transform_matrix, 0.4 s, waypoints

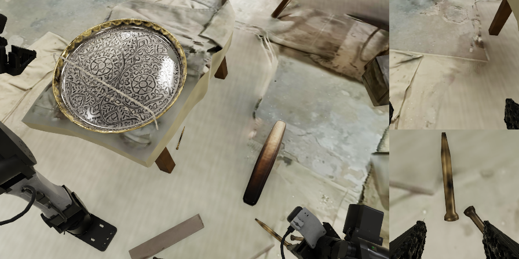R 200 -226 70, 15 41 -90, 93 -36 -1, 51. L 271 592 295, 82 2 -57, 2 -100 -2, 94. Camera -21 -51 846, 44 22 -87, 44 -90 0
right matrix: 0.324 0.935 0.146 0.200 0.841 -0.355 0.408 -0.226 0.433 -0.010 -0.901 0.070; gripper: 0.051
left matrix: 0.566 0.016 0.824 0.271 -0.006 -1.000 0.023 0.592 0.824 -0.018 -0.566 0.295; gripper: 0.094

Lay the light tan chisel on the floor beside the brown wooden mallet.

right matrix: 0.231 0.968 0.093 0.219 0.859 -0.248 0.448 -0.173 0.456 -0.024 -0.889 0.016; gripper: 0.050
